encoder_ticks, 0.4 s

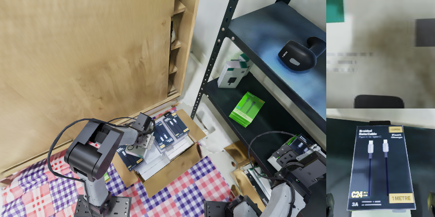R joints -50 51 28 -14 0 0, 188 -477 529, 50 -60 -62, -77 -64 0, 97. L joints -23 109 43 -8 -7 -4, 308 142 334, 30 0 -96, -28 -95 -9, 90. Camera -8 31 1226, 49 1 -87, 4 -100 2
1474,2632,2363,1885,2043,2043,97,1790,3290,2537,1956,1973,1997,90

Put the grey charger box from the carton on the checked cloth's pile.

1474,2632,2363,1885,2043,2043,98,1877,3181,2414,1992,1984,1986,67
